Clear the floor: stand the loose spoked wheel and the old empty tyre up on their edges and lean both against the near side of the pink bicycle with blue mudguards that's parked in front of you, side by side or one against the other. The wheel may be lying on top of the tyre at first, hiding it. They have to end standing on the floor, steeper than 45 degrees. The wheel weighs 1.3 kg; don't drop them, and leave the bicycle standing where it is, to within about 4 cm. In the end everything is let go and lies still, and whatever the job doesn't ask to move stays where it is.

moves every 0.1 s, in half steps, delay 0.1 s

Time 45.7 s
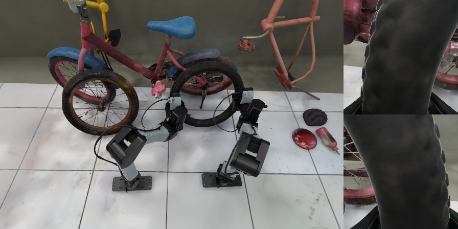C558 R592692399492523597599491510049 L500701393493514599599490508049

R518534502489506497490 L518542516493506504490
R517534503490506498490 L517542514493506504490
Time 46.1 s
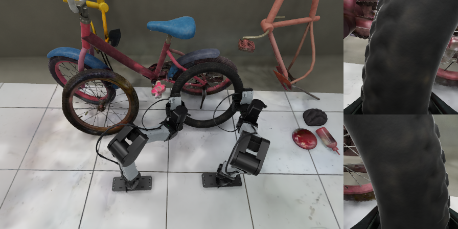C558 R593696400494527596599491509049 L502704394495517598599490507049

R507508499 L507514504
R503504500 L499506501498498507490
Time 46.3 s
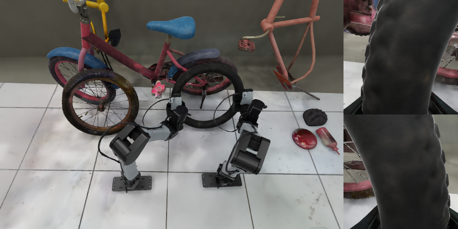C558 R594697399495527596599490508049 L502705395496517598599489506049

L496504499498498507490
L496504499500498506490
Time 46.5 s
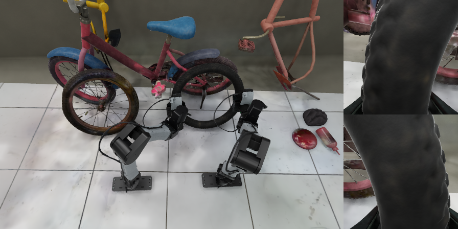C558 R594697399495527596599490508049 L503705395496517598599490506049

L496502499500498506490
L496502499500498506490
L496502499500498506490
L496502499
L496504499
L496504499
L496504499
L496504499
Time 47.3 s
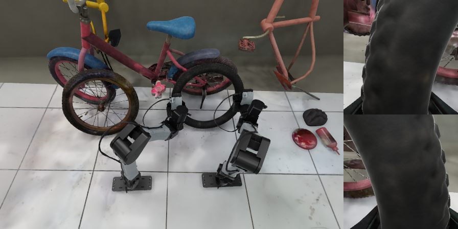C558 R594697399495528596599491508049 L503705395496517599599490506049

L496504499
R500500500500500500536 L496502499500498503535
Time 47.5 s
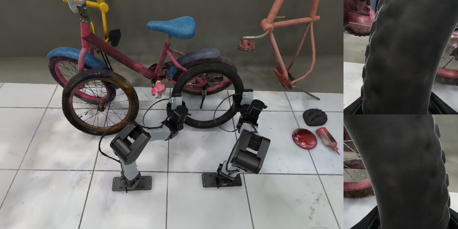C558 R594697399495528596599491508049 L503705395496517599599490506049

R500500500500500500536 L496500499500498500535
R497496486500498500529 L497496486500500497527
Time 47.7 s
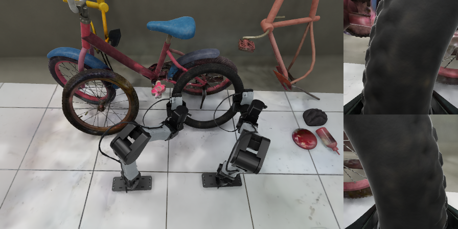C558 R595697400498527596599489505068 L501705395493516599600495507068

R485496473500490506500 L512498472499506484500
R481490443498488507500 L519492442499510479500
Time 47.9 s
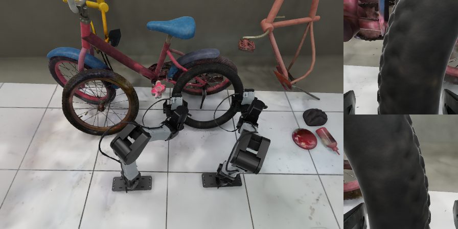C558 R597696399502527596599487502083 L500704394490515598599500511082

R476496418497486508500 L517488420498510477500
R475496396497486508500 L512484400498508474500
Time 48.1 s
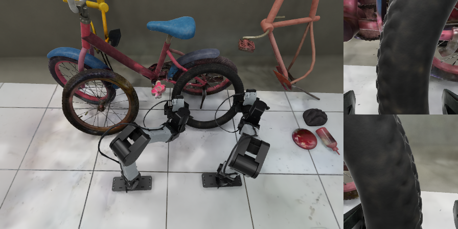C558 R598693393504526596599486500084 L502703388491515598600503509082

R472498391498484510500 L508484393498506472500
R469500402498482510500 L505490401498504469500
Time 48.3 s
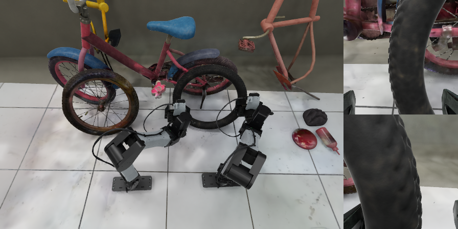C558 R599691387505527596599486499084 L502700382491515599600505508082

R466502416498480510500 L502494415499504467500
R463508441500480511500 L500502439499502467500
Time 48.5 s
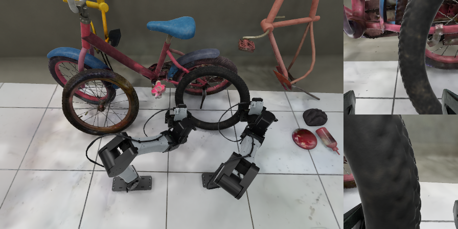C558 R600689378506526596599485497084 L503698374492514599600505508082

R457520458498478513500 L498510458498502469500
R454532478494476517500 L499516476496504470500
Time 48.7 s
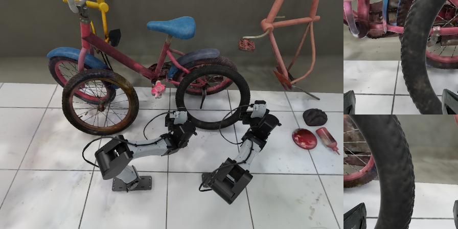C558 R601686373507524597598483497084 L503696369491513599600503509082

R456536486494478517500 L500518486495506472500
R459534492494478517500 L503520489493508473500
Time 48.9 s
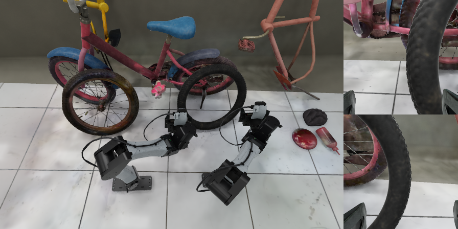C558 R600686373506524597599484498084 L503696368490512599599502510082

R462534492494480517500 L506522489493510473500
R463534494494482517500 L507520490493510473500
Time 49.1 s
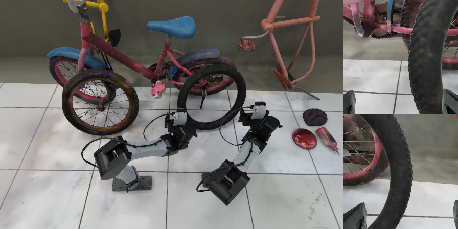C558 R600686373505524597599484499084 L502696368489512599599503511082

R463532494495482515500 L507520490493510473500
R468526495497484514500 L511518495493510473500
